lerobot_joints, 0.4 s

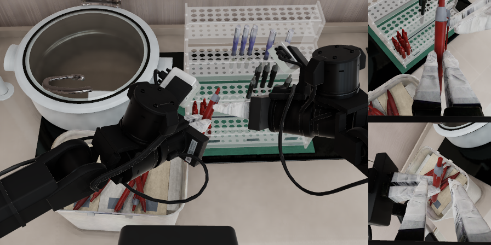R joints 25 95 -95 24 36 24, 351 -74 322, 37 85 -39, 52 -53 -67, 27. L joints -54 106 -106 25 11 -8, 337 -39 297, 63 -59 -51, -63 -77 10, 8. Camera -1 -4 854, 52 -1 -86, 0 -100 2
{"right_j1.pos": 25.1, "right_j2.pos": 94.7, "right_j3.pos": -95.0, "right_j4.pos": 24.3, "right_j5.pos": 35.9, "right_j6.pos": 24.3, "right_grip.pos": 27, "left_j1.pos": -54.2, "left_j2.pos": 106.2, "left_j3.pos": -105.5, "left_j4.pos": 24.9, "left_j5.pos": 11.4, "left_j6.pos": -8.1, "left_grip.pos": 8}

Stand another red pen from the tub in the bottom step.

{"right_j1.pos": 27.0, "right_j2.pos": 97.6, "right_j3.pos": -96.8, "right_j4.pos": 23.1, "right_j5.pos": 34.4, "right_j6.pos": 24.8, "right_grip.pos": 0, "left_j1.pos": -54.2, "left_j2.pos": 106.0, "left_j3.pos": -105.0, "left_j4.pos": 24.5, "left_j5.pos": 11.3, "left_j6.pos": -7.9, "left_grip.pos": 0}
